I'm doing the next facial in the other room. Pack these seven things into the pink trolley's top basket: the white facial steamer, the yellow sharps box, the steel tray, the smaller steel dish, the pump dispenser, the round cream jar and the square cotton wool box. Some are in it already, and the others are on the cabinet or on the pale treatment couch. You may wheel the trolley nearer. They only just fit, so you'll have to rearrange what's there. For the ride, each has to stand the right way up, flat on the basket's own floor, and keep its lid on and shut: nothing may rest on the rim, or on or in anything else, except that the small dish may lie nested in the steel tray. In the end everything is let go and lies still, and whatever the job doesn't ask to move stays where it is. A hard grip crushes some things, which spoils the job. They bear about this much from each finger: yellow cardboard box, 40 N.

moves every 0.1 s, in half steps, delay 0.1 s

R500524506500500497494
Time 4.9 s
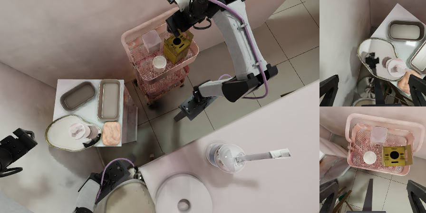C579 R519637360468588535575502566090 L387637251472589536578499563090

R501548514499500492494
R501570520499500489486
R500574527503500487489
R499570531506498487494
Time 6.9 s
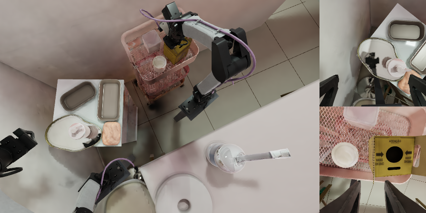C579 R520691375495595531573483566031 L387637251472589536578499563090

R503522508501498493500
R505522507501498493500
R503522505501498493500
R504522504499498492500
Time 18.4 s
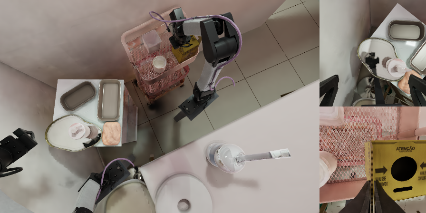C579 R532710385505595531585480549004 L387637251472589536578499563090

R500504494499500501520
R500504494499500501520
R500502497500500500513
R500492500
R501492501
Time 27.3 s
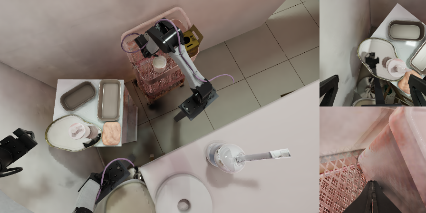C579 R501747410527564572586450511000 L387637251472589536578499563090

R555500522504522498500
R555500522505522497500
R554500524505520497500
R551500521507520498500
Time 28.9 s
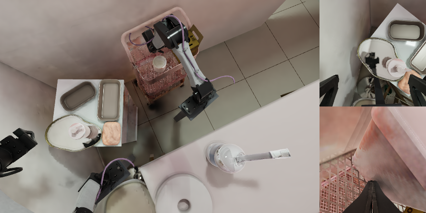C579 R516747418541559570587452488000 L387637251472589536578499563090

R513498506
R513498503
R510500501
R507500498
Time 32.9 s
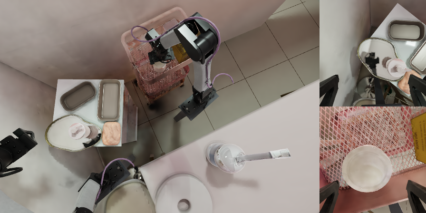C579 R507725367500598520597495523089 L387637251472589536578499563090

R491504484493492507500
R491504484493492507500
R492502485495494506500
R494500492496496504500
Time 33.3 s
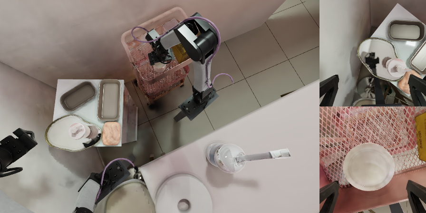C579 R507725366498598517597497525089 L387637251472589536578499563090

R494496498
R497496500
R499496501
R500496503
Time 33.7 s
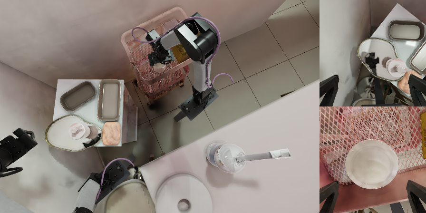C579 R506725365497599516596499527089 L387637251472589536578499563090

R500496503
R500496503
R500496503
R500496503
R500496503
R500496503
R500496503
R498504506
R498514509
R498520511
R498526511
R499534507
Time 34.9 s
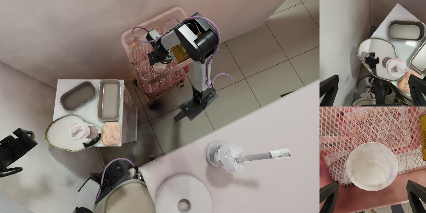C579 R506726366496598517597500526089 L387637251472589536578499563090

R499536504
R498534506
R498532506
R498532506
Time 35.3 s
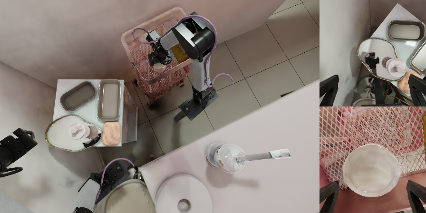C579 R506729366496599517597500526089 L387637251472589536578499563090

R498532506
R498536506
R496538507
R496540507
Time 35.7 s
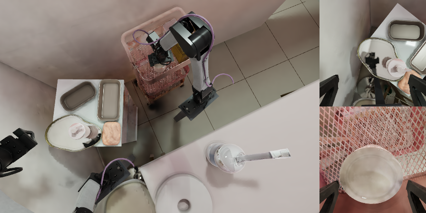C579 R506732367496599516597500526089 L387637251472589536578499563090

R496538507
R502538504
R499534507
R498532509
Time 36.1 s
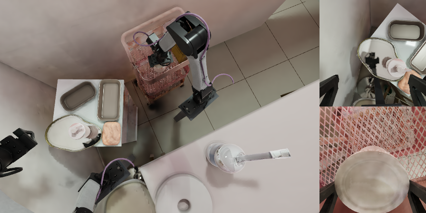C579 R505736367496599516597500526089 L387637251472589536578499563090

R499532507
R499526504
R500522503
R500518503
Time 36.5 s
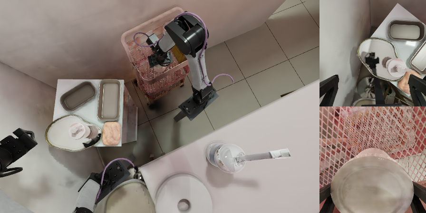C579 R505738368495599516597500526089 L387637251472589536578499563090

R500518503
R501518501
R503518500
R504514498
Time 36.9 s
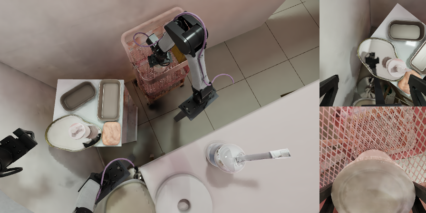C579 R505739368495599517596500526089 L387637251472589536578499563090

R503508500
hold
hold
hold
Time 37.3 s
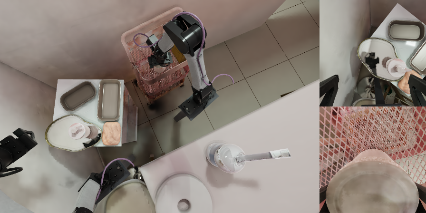C579 R505740368496599516596500527089 L387637251472589536578499563090

hold
R501500499501500499495
R501500499500500500495
R501500499500500500490
R501500499500500500490
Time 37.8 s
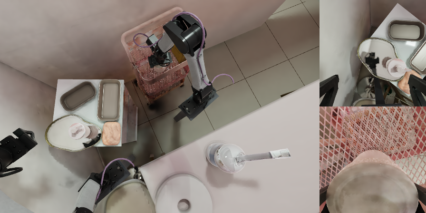C579 R505740368496599516596499527085 L387637251472589536578499563090

R500500497500500500495
R500500497500500500495
R501500499500500500495
R501500499500500500505
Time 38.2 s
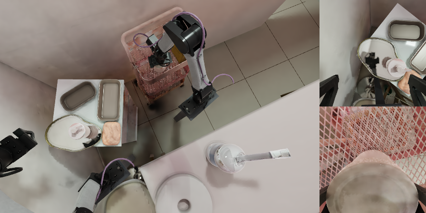C579 R505740368496599516596499527085 L387637251472589536578499563090

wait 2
R501488499
R501478499
R494472489
R486466482
R473468473
R458472468
R467478476
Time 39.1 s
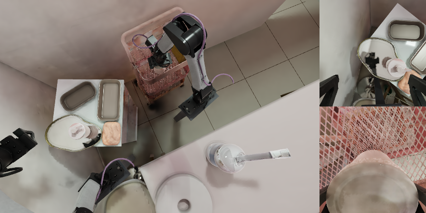C579 R504739365497599516596498528085 L387637251472589536578499563090

R472480478502502504500
R476480482
R473480482503504503500
R475478489504504504500
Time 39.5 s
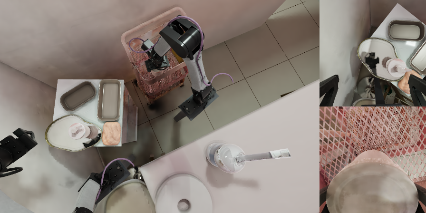C579 R500739361497599515596498529085 L387637251472589536578499563090

R477478490504504504500
R480480493504504504500
R480480493504504504500
R478480491504504504500
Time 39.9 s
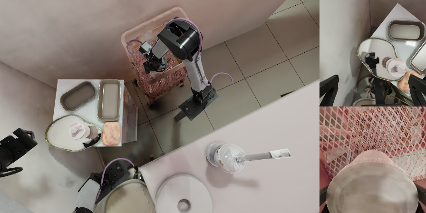C579 R498739358497599515596498529085 L387637251472589536578499563090

R478480491504504504500
R478480491503504503500
R484480497
R486480501
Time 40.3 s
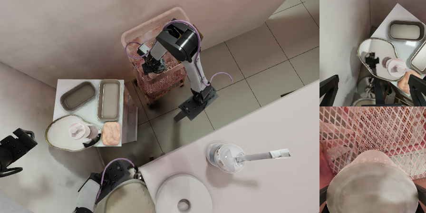C579 R496739356497599516596499529085 L387637251472589536578499563090

R490480505504504504500
R489480506
R490480505
R490480505
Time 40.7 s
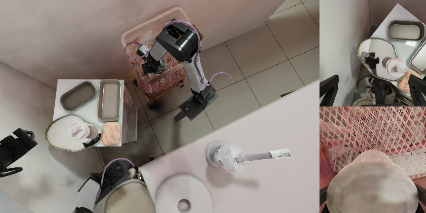C579 R496739356497599516596498528085 L387637251472589536578499563090

R490482505
R493486502
R497494500
hold
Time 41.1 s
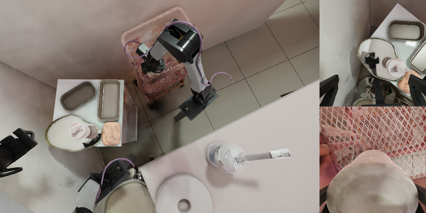C579 R494736357495598518596500527085 L387637251472589536578499563090

hold
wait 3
R495504493
R494508486
R494510486
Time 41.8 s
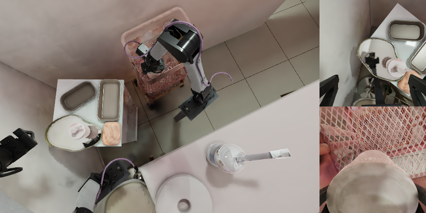C579 R494736356496598518596499527085 L387637251472589536578499563090

R498514485
R499516489
R499518489
R502524491
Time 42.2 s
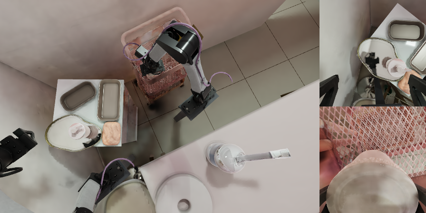C579 R493737354495598518596500528085 L387637251472589536578499563090

R504530493
R507528495
R508528494
R508522494
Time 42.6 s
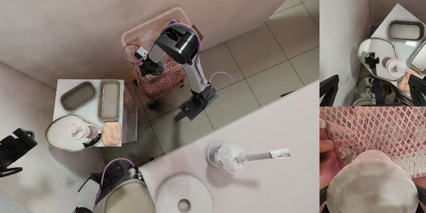C579 R492737354494598518596500528085 L387637251472589536578499563090

R508522494
R511522494
R511522494
R509518492
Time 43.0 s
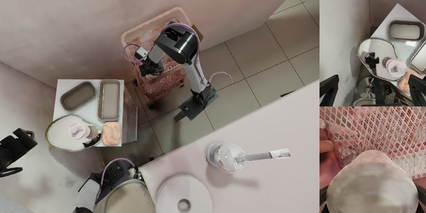C579 R492738354494598518596500527085 L387637251472589536578499563090

R505510497
hold
hold
R500500500500500500514
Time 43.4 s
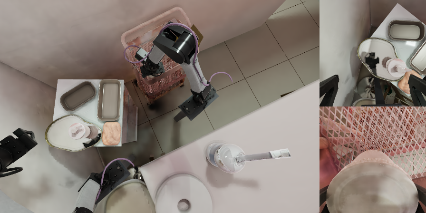C579 R493740353496598517596499527085 L387637251472589536578499563090

R500500500499500499506
hold
hold
hold
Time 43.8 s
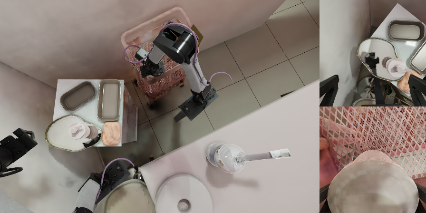C579 R493740353496598518596499527089 L387637251472589536578499563090

hold
R500492497
R501484496
R502474494
R500466494
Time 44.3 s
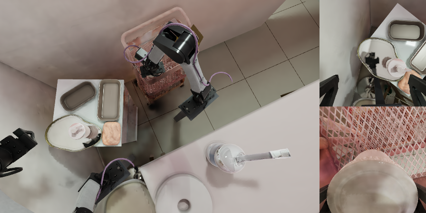C579 R494740353497599517596499527089 L387637251472589536578499563090

R496458496
R494452498
R496452496
R500454494
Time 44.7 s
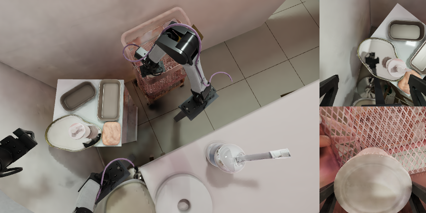C579 R494736352497599517596499527089 L387637251472589536578499563090

R501442490
R503430487
R504440490
R505460491
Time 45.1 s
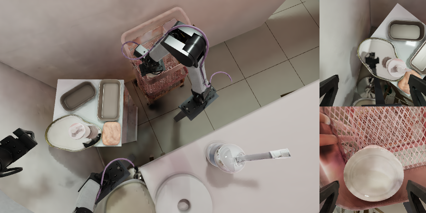C579 R493729352496598517596499528089 L387637251472589536578499563090

R507482493
R507490493
R503490497
R500490497
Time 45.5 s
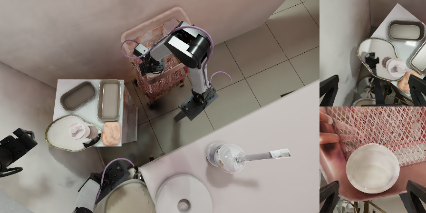C579 R494727351497599517596499527089 L387637251472589536578499563090

R500490497
R499490499
R500494500
hold
